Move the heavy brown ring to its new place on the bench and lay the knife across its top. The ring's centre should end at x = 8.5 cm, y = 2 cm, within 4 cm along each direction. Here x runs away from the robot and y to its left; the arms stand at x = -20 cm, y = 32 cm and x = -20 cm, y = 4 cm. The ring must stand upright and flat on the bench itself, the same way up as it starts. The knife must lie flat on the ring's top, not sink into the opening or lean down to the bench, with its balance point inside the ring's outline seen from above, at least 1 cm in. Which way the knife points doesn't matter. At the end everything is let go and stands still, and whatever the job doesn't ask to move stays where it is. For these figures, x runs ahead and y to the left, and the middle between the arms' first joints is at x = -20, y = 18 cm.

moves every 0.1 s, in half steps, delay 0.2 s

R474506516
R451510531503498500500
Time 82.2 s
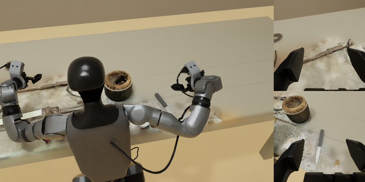C545 R546671437449556565581506559080e548662373 L382674458519532593598496481080e390681382

R430516541503494500500
R450514527
R449514526
R442514533499496498500
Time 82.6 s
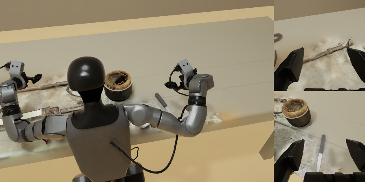C545 R539672442448554566580505560080e549664376 L382674458519532593598496481080e390681382

R427516540502494499500
R452516526
R450518524497496500500
R444518532499496498500
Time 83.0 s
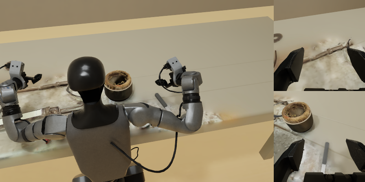C545 R528674449446553565579504562080e549666382 L382674458519532593598496481080e390681382

R427518540502494499500
R450518524e498496527
R450520524498496497500e498492527
R444516532500496497500
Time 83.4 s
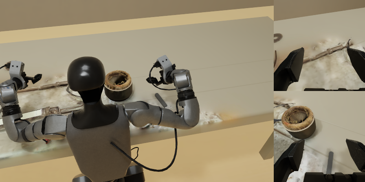C545 R519677455445553565577503563080e548668389 L382674458519532593598496481080e390681382

R428512542503494500500
R450514527
R452518526492492493500
R446516535489492486500
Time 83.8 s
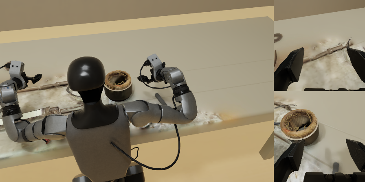C545 R508679461444553564575501566080e547666396 L382674458519532593598496481080e390681382

R449512533489492486500
R456524525478492482490
R460528524473490476490
R474522518478494479494
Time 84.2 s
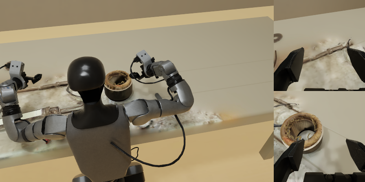C545 R499679467444560557571499570076e544661406 L382674458519532593598496481080e390681382

R486536514474496477493
R486530514474496477493
R479512519483494478500
R496516514486500483500
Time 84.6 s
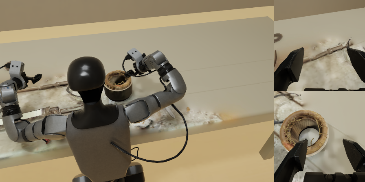C545 R492681470448573545565500576064e537656417 L382674458519532593598496481080e390681382

R497512510489500486494e477472519
R492500512491498489494e477468516
R486498511493496491500
R490502510493496491500
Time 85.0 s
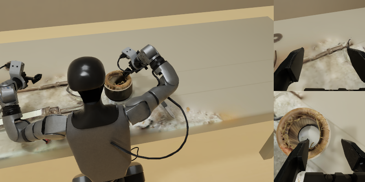C545 R490683471455581538564500577058e531653423 L382674458519532593598496481080e390681382

R492500512495496491500
R492494512495496491500
R489494512495498491500
R493492511499498493500
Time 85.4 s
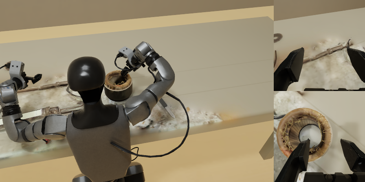C545 R488685472458585531562502579058e527649426 L382674458519532593598496481080e390681382

R499492508e493482501
R499488506e498484497
R494486505
R494488505
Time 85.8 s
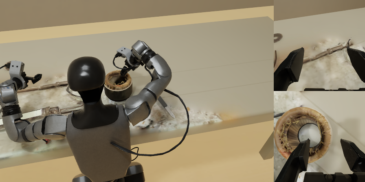C545 R488685473461588529561501579058e525648427 L382674458519532593598496481080e390681382

R495486507
R495488504
R497492502
R498496501
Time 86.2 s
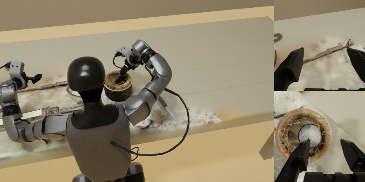C545 R488685473461587530561501579058e525647427 L382674458519532593598496481080e390681382

hold
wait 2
R496528508
R490556516
R490550513
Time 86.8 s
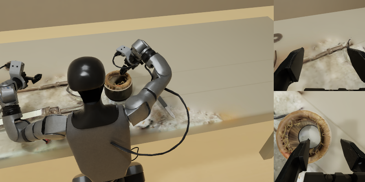C545 R488685474461587531561500579058e525648427 L382674458519532593598496481080e390681382

R486542511
R486544511
R485546510
R489532509
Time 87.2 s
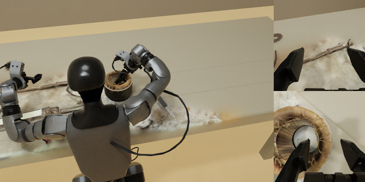C545 R486694476461587530561500579058e524651428 L382674458519532593598496481080e390681382

R492516506
R497508502
R498504501500500500460
R500504500500500500460
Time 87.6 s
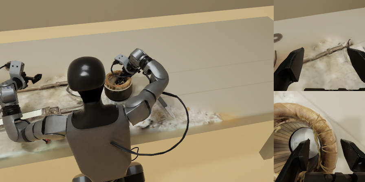C545 R484699477460587530561501579058e523655429 L382674458519532593598496481080e390681382

R500504500500500500460
R498502494498500501470
R499502496498500501470
R499502496497500500470
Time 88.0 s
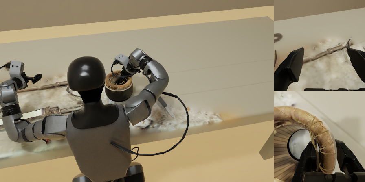C545 R485699478461587531562499579031e523655429 L382674458519532593598496481080e390681382

R498480497
R500458497
R499440498
R492420506507498505490
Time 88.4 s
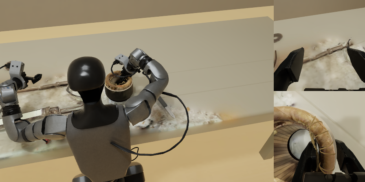C545 R486699476463589528562501578031e523654429 L382674458519532593598496481080e390681382

R488428514512498508490
R490448513511498507490
R493468511508498507490
R492468512509498505490
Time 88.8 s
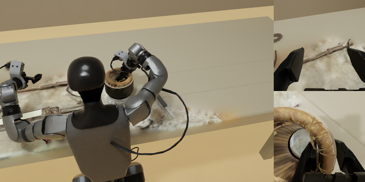C545 R486693475464589527562502578031e521650429 L382674458519532593598496481080e390681382

R488464514511498507490
R488464514511498507490
R489472512511498507490
R492482506507498505490
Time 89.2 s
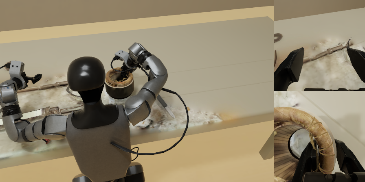C545 R486691476464589528563501578031e521650429 L382674458519532593598496481080e390681382

R495490504
R497498500
hold
hold
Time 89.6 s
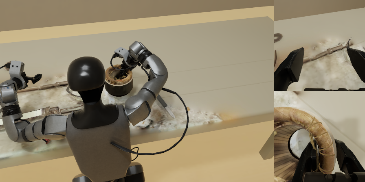C545 R485689477462587530562500578031e522649429 L382674458519532593598496481080e390681382

hold
R523500481
R548500464
R549502459
R545510457
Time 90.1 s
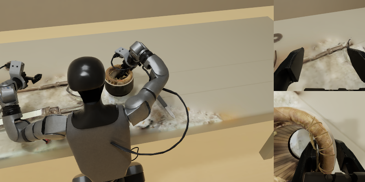C545 R489688475461587531562500578031e525649427 L382674458519532593598496481080e390681382

R536512459
R529512466
R516524482
R503530490
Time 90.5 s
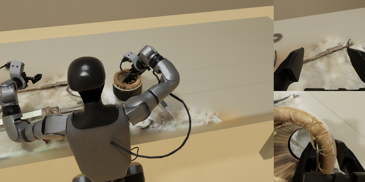C545 R498690468463588530563500578031e533649421 L382674458519532593598496481080e390681382

R502534493
R508522497
R504516499
R500516500
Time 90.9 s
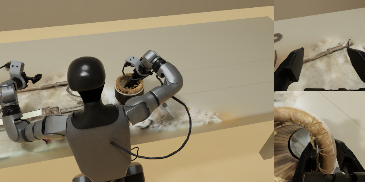C545 R499695466462588530562500579031e536650418 L382674458519532593598496481080e390681382

R502520499
R504520499
R502518499
R500520497
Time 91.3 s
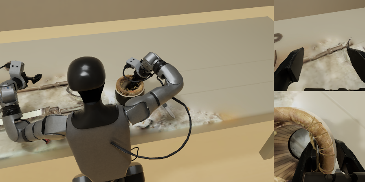C545 R499697467462587531562500579031e536651418 L382674458519532593598496481080e390681382

R500522497
R499518496
R500516497
R502516496
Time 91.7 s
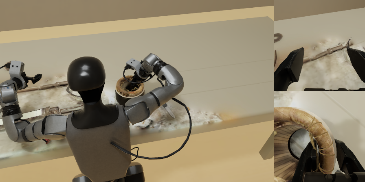C545 R499698467461587531562500579031e536652418 L382674458519532593598496481080e390681382

R502516496
R502516496
R502516496
R502514496
R503512495
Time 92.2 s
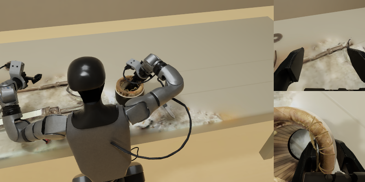C545 R498698467460586532562500579031e537652418 L382674458519532593598496481080e390681382

R503510495
R503508495
R503506495
R503506495
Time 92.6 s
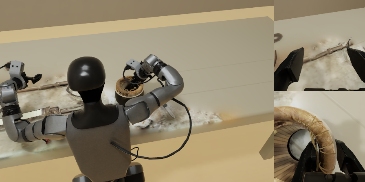C545 R498699467460586532561500579031e537653418 L382674458519532593598496481080e390681382

R503504495496500498526
R505502496496500498526
R504500499499502498521
R508500504
R505498503
R504498502
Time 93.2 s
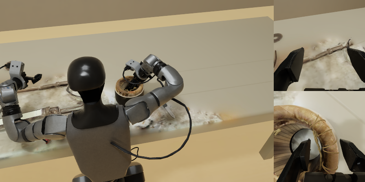C545 R498699466460587530561501579056e536653418 L382674458519532593598496481080e390681382

R504498502
R504498502
hold
hold
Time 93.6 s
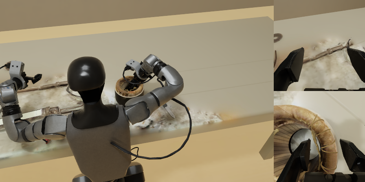C545 R498699467460587530562501579056e536653418 L382674458519532593598496481080e390681382

hold
R508468497
R514436489
R527422479496502498500
R533428471492506496500
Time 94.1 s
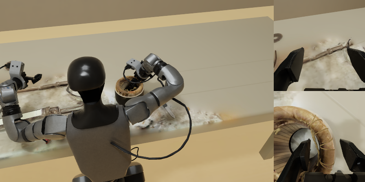C545 R500693467460586532562500578056e537650417 L382674458519532593598496481080e390681382

R551456462488514492500
R565482453484520487500
R564498452482522487500
R559512453482522487500
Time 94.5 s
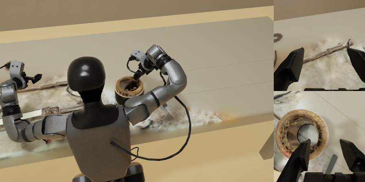C545 R508682461466589531568501574056e539644412 L382674458519532593598496481080e390681382

R562524453482524487500
R552528459484520490500
R547536460483518491492
R552542459483520491492
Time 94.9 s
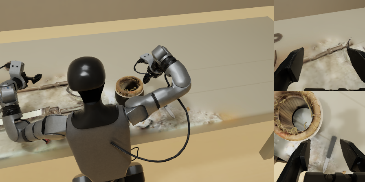C545 R518684453477593527577501564056e541642406 L382674458519532593598496481080e390681382

R553544458484520490500
R534532473489512493500
R525528477491510495500
R527528479492510496500
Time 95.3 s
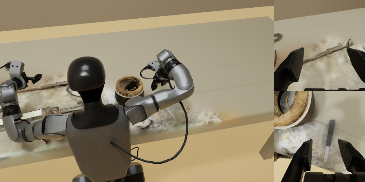C545 R527689447485596522584501554048e543640401 L382674458519532593598496481080e390681382

R530528476491512495500
R523524481492510496500
R519520482493508498500
R519518485493506498500
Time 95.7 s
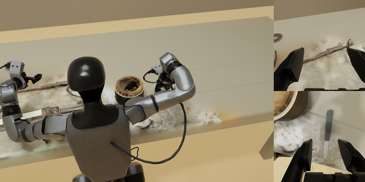C545 R531692444489597519587500550048e543640399 L382674458519532593598496481080e390681382

R514516486493506498500
R514514489493504498500
R514514489493506498500
R516514488495506497500
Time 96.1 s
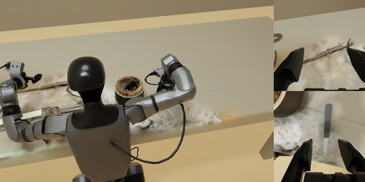C545 R533694442490598518588500547048e543639398 L382674458519532593598496481080e390681382

R517514489495506497500
R511512491496504498500
R505510493
R505508493
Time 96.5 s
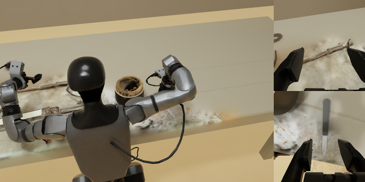C545 R535695441492598517589500546048e543639397 L382674458519532593598496481080e390681382

R505508493
R505506493
R503506495
R505506496
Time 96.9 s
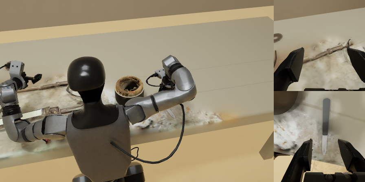C545 R535695441492598517589499545048e543639397 L382674458519532593598496481080e390681382

R503504498
hold
hold
hold
